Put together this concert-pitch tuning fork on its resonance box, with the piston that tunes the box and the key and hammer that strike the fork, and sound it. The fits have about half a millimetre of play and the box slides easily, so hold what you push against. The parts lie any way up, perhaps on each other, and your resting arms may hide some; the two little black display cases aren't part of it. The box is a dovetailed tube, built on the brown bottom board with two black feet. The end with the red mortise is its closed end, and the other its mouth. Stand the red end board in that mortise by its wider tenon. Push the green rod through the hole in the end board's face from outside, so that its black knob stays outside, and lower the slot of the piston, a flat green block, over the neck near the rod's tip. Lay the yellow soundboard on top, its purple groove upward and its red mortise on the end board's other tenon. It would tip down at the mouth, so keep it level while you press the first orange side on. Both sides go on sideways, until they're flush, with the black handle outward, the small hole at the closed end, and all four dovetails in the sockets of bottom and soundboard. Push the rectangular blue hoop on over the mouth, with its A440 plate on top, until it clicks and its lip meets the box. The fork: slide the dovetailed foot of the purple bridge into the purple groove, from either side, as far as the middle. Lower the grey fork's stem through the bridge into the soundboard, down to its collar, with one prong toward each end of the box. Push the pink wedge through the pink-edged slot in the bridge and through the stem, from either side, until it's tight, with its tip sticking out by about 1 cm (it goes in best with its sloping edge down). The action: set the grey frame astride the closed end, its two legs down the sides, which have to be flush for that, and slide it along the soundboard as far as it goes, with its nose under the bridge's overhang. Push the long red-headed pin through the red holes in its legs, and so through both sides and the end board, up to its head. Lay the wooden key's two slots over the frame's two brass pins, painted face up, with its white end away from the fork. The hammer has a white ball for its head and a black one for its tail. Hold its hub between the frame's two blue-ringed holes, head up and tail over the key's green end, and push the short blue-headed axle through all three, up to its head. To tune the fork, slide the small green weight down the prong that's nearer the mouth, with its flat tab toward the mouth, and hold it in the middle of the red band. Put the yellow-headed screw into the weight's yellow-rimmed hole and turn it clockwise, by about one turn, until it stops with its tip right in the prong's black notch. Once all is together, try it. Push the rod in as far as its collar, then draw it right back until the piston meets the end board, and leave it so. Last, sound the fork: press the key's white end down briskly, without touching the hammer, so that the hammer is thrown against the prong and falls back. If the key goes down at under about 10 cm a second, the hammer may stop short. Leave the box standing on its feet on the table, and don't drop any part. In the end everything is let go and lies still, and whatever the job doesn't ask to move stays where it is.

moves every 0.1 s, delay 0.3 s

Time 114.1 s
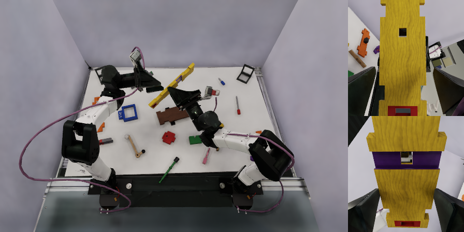C559 R497658378451461578505588547084 L487655382599491509497412453093

L476494518501492499500
L472493520500491499500
R496504511499502495490 L468490521501490500500
R493508521498504490490 L468487519501490500500
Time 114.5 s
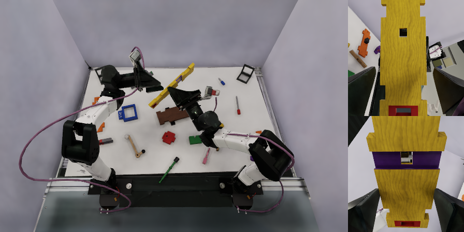C559 R497658378451461578505588547084 L486655383599492510497412453093

R489513529497505486490 L466485520501489500500
R488523536495506481490 L462482520502488500500
R489534539493507478490 L461481518502488500500
R488539538492506476490 L461481517502489500500
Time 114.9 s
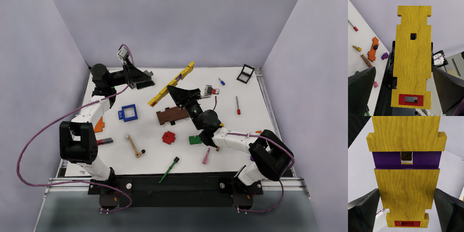C559 R496656380452460578506587548084 L475655391597492523503411454093

R489539537492505476490 L460481515503488500500
R491537536492504476490 L459481514503488500500
R493537534492504476490 L460483512502489500500
R495537533492504476490 L459481511502488500500
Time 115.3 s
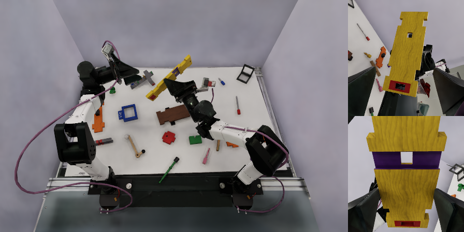C559 R494659390453469583520587544084 L462652397593492536510411455093

R496538532492504476490 L458481509502488500500
R498539532492503476490 L459481508502488500500
R501542536491503474490 L473484505502492500500
R504545539490503471490 L488487502502497500500
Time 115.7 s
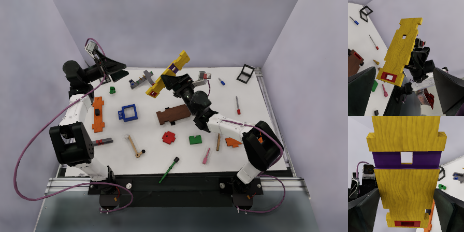C559 R492664400453483587538585538084 L446649402586492550516411457093

R508548540488503470490 L499489500
R511551538487502468490 L503490500
R515553535486501468490 L503490500
R518555532485501468490 L503490500
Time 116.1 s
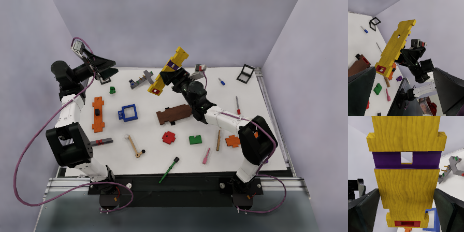C559 R493670410455495589553579531084 L439648403582492556520411458093

R522555529484500468490 L503491500
R525555526484499469490 L502495500
R528554522483498469490 L502499500
R531554519482497470490 L502501500
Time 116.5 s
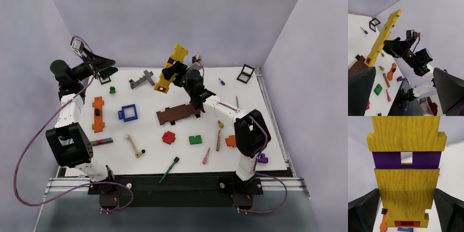C559 R496679421459514590571567522084 L439646403583491556520412457093

R535553514481496470490 L502501501
R537552511480495471490
R540552505479494472490
R542552502478494472490
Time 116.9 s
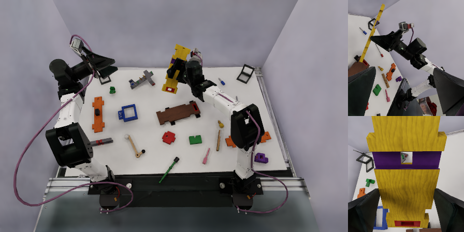C559 R503688430464534587585550515084 L439645403583491556519412457093

R545552496477493473490
R546551493476492474490
R548551487475491476490
R549550484474490477490
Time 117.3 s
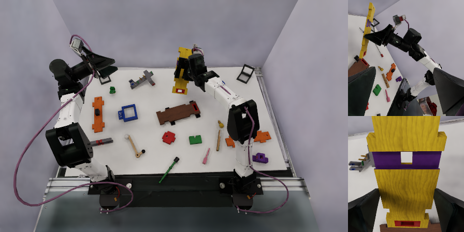C559 R513697435472553580594533511084 L439645403583491556519412457093

R538542481478492482490 L500502501
R537541478477491484490 L500502501
R537541475477490484490 L499502501
R532534478480491487490 L499502501
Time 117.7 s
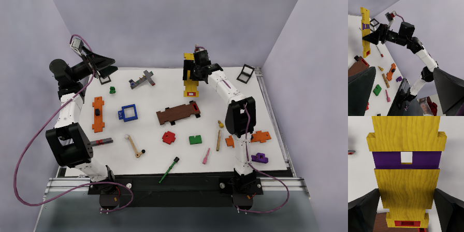C559 R527707437481572567598515512084 L439645403583491555519412456093

R537537476478491487490
R540539472476491487490
R535534474478492489490
R536536470476491490490
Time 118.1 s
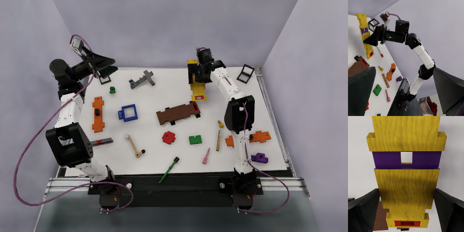C559 R535714434485581556599507516084 L439645403583491555519412456093

R535534467476491491490
R533531466476490492490
R526526469480492493490
R519526471483494495490
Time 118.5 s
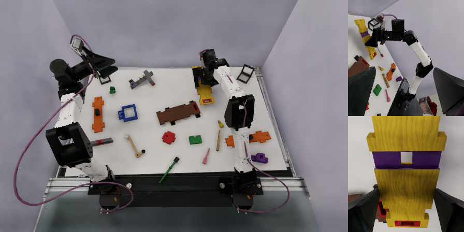C559 R543720432489588545598502520084 L439645403583491555519412456093

R513526474485495496490
R510527476486495497490
R511530476486496497490
R512532475485497497490
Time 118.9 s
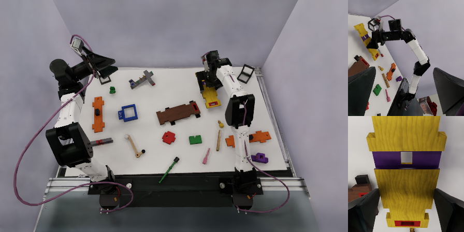C559 R549724429491593536597500524084 L439645403583491555519412456093

R512533476486497497490
R512531478487497498490
R511530479487497498490
R510526481488497498490
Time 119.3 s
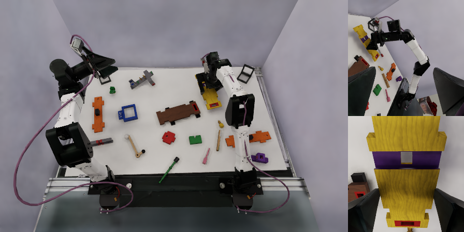C559 R550727428492594533596499526084 L439645403583491555519412456093

R509523483490498498490
R507520483490498499490
R507518483490498499490
R507517482490498499490
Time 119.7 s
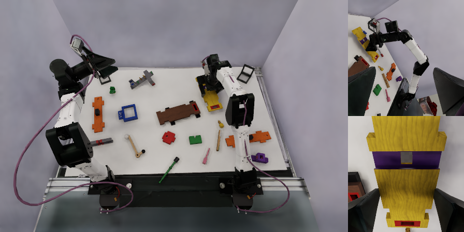C559 R551731427492595530596499528084 L439645403583491555519412456093

R507517482490498499490
R507516483491499499490
R505513484491499499490
R503508487494500499490
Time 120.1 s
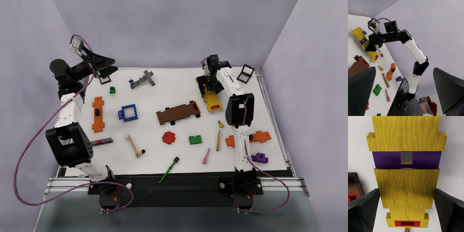C559 R551731427492595529596500528084 L439645403583491555519412456093

R500502492497500499490
R499497497
R499495500
R498494502
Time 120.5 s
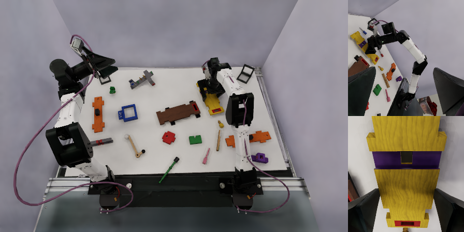C559 R553736423492597522596501529084 L439645403583491555519412456093

R499494502
R499494502
R499494502
R499494502
R499494502
R500495502
R500495502
R500498502
R500501502
R500505502
R500508503
R500506504
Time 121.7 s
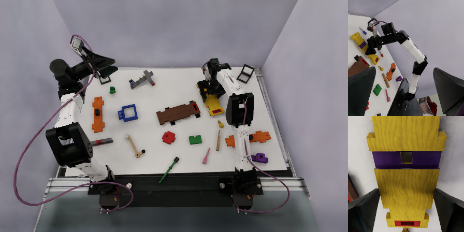C559 R553737422493598520596501529084 L439645403583491555519412456093

R499504505
R499502506
R499503506
R499504504
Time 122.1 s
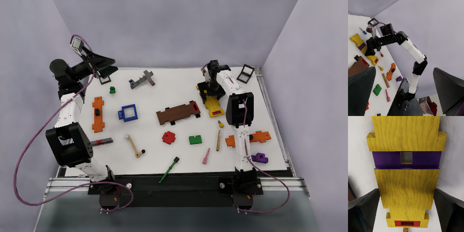C559 R553739421493598519596501529084 L439645403583491555519412456093

R499503504
R499502504
R500502503
R500502503
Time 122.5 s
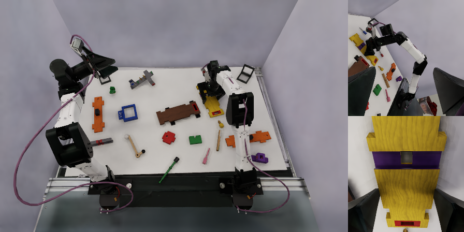C559 R553740421493598521596501529084 L439645403583491555519412456093

R500502503
R499501503
R500501502
hold
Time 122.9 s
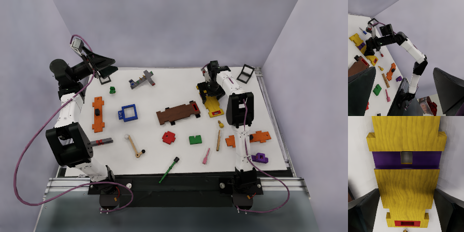C559 R553740421493597521596501529084 L439645403583491555519412456093

hold
R500501501500500500514 L500500500500500500495
R500501501500500500511 L500500500500500500495
R500501501500500500511
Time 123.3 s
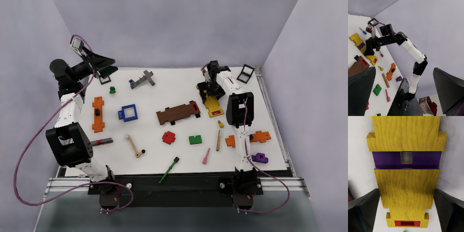C559 R553740422492597522596501529084 L439645403583491555519412456093

hold
hold
hold
hold
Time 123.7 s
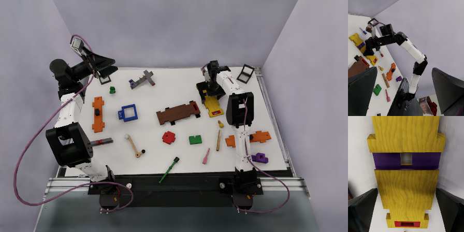C559 R553740422492597522596501529094 L439645403583491555519412456088

R499500499 L511509505496499500500
R498499499 L521519511492498500500
R498499498 L530528516488497500500
R499499499 L523524515489497499500
L519530514488495501500
L518535513486494503500
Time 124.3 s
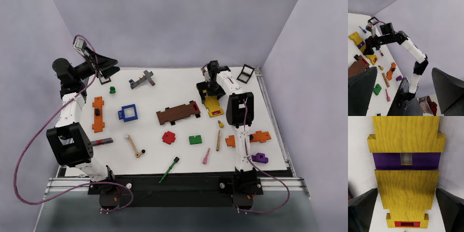C559 R553740422492597522596501529094 L443647404584492554519411458088

L523543514484494504500
L520537510486496503500
R500495497 L520541506486496505500
R501491496 L518545504485496507500
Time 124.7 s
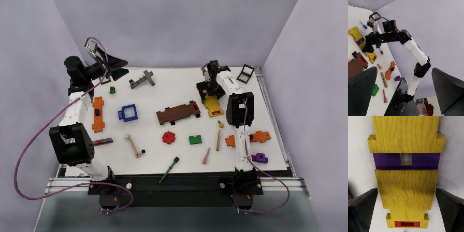C559 R553740422492597523596501529094 L451653407583498556521408466088

R501487495 L521551502484496509500
R501488496 L518542500487498507500
R501485496 L518544495486499508500
R501482496 L516547492486499510500
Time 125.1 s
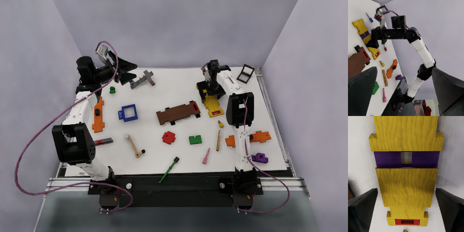C559 R553738422492597522596501529094 L458661408582508557526406476088

R501478496 L519551489485500512500
R501481497 L515542490488500510500
R501479495500499500500 L516543486488502511500
R501475493 L513546483487502512500
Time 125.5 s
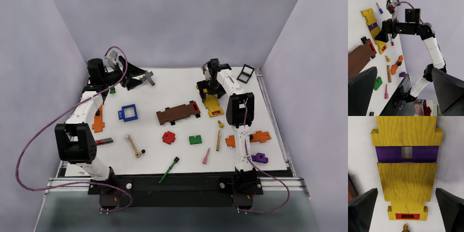C559 R553736422493597521596501529094 L465671407581520555533407485088

R501471493500498500500 L514548481486502513500
R500474492500492500500 L515552475485504515500
R498480488499486499500 L515553471485505516500
R497485487499484499500 L511549471486505516500
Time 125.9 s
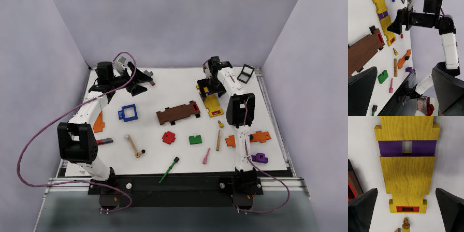C559 R553732421493598521596501529094 L471680403580532551541409492088

R495488487499480499500 L508548468487506517500
R492489486499478499500 L507547465487507517500
R491491486498478499500 L505542467488507516500
R491494484497477499500 L503542463487508516500
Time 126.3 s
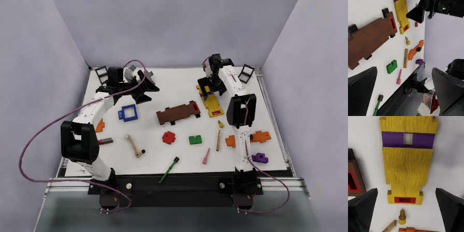C559 R554727419493598520593499537094 L477692396576549542554416499088

R491495483497476500500 L501542460487509517500
R493495485497478500500 L499537464488508515500
R492494484497477500500 L497537459488509517500
R491494483497475500500 L495537456488511518500
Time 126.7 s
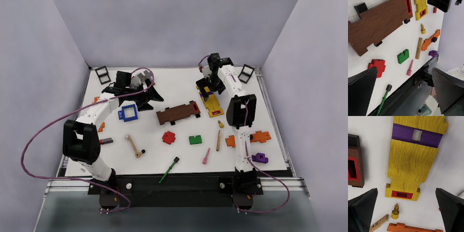C559 R552725418491598519586498551094 L479700388572561533564424501088

R491495485497479500500 L494531461489509515500
R490494483497477501500 L492530457488511516500
R490494483497475501500 L490530454487512517500
R491496484497479501500 L490526461489510515500
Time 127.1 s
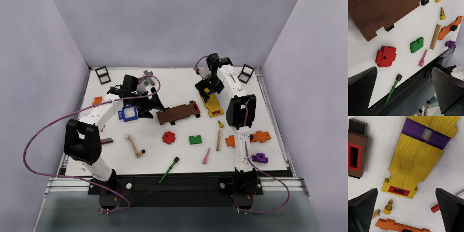C559 R551723416489598516574498567094 L481708378564574520576435499088

R490495483497477501500 L488525456488512516500
R489496482497475501500 L485525452488513517500
R489496480497471502500 L481524446486516519500
R488495479497469502500 L478523443485518521500
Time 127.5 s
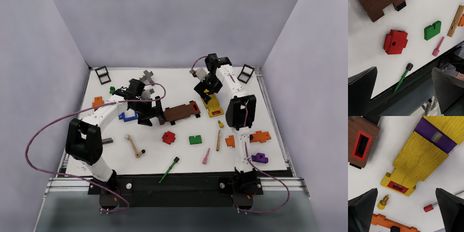C559 R549722414487598513561498579094 L480713369556582510583444494088

R487494479497469503500 L475519443485519521500
R487494480497468503500 L472516444486519521500
R486496480497468503500 L469512446486520521500
R486497479496468503500 L467509447486520521500
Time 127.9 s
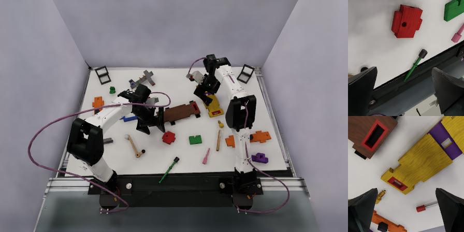C559 R548720411484598510544498590094 L477718358544590497589456486088

R485497478496468503500 L467505451487521520500
R485496477496468504500 L467503455487522520500
R485495477497468504500 L469501462489524518500
R485495476497468505500 L471500468490525517500
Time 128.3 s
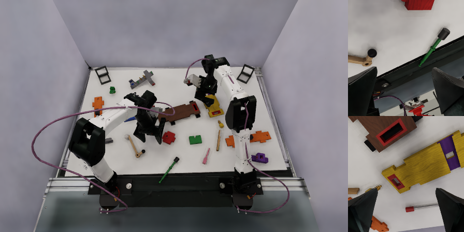C559 R544718408481598505516498599094 L472721346525595483590470469088

R485495476497469505500 L476497479493526514500
R484496476496469505500 L481495487495526512500
R487498479496476504500 L488494497497527509500
R490500482495483504500 L492494503499527507500
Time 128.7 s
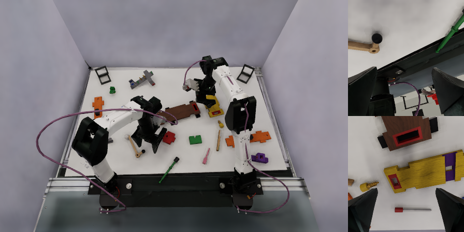C559 R542716405479598501493498600094 L467722339510596475586479453088

R493501485496490503500 L496495507500528506500
R495501486496494503500 L497495509500528506500
R496501487496495502500 L500495511501528505500
R496501487496496502500 L502496512501528505500
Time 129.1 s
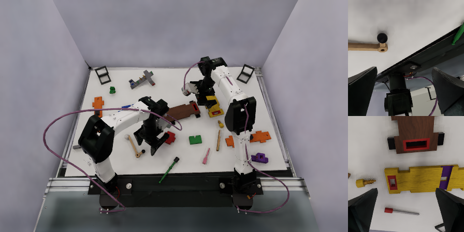C559 R539715403478597496473497596094 L467723340497597476570485430088

R496501489496497502500 L503496513501528505500
R496502491497498502500 L505497513501528505500
R498501495 L506497513501528505500
R499501498 L507497513501528505500
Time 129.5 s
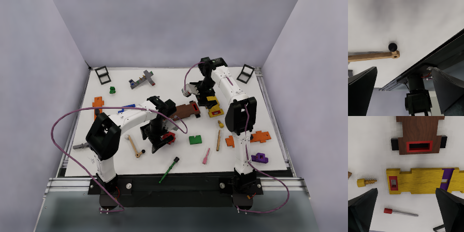C559 R539715401477597494470499595094 L471723345491598483549490413088

L508497514501528506500
L510497514502528506500
L510497513502528506500
L511497512502528507500
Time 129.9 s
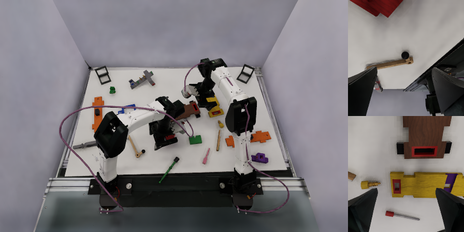C559 R538716399475597492469500595094 L476724349487599489528493404088

L513497513502528507500
L515498514502528507500
L513498512501526508500
L511497510501524507500
